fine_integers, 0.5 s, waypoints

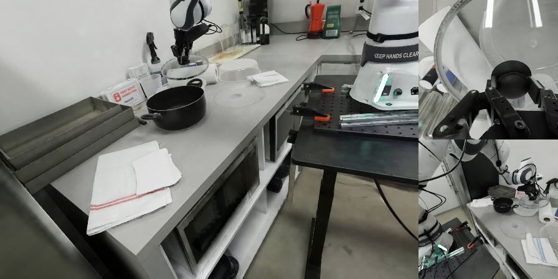R 790 -237 182, 32 -23 -92, 24 96 -15, 47. Camera 117 724 439, 46 -71 -54, -88 -44 -17
79015,-23717,18242,3063,27586,-2721,4683

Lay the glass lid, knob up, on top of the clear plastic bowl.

80740,-25501,19159,3247,27459,-3457,665
